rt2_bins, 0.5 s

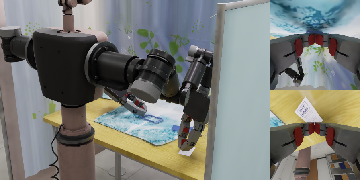R 319 -338 21, -31 13 -94, -52 -85 5, 10. L 528 24 27, 15 -85 -50, 98 18 0, 3. Camera -843 -989 752, 74 59 -33, 62 -78 0

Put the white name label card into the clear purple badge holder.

0 143 122 128 122 117 157 230 128 128 128 128 128 128 248
